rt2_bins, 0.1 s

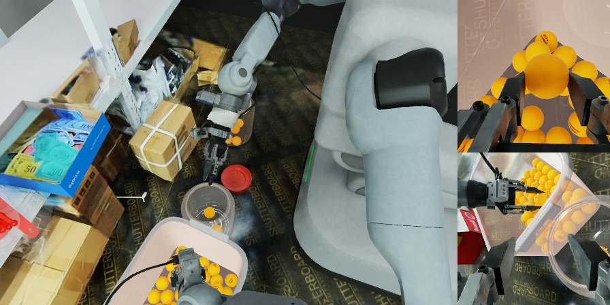R 316 225 323, 0 79 -62, 57 -51 -65, 53. L 321 434 141, 41 -37 -84, -82 -56 -15, 37. Camera 129 578 1023, 19 -54 -82, -94 -33 0

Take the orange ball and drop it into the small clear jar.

0 128 128 128 128 128 128 122 128 123 148 119 119 126 173
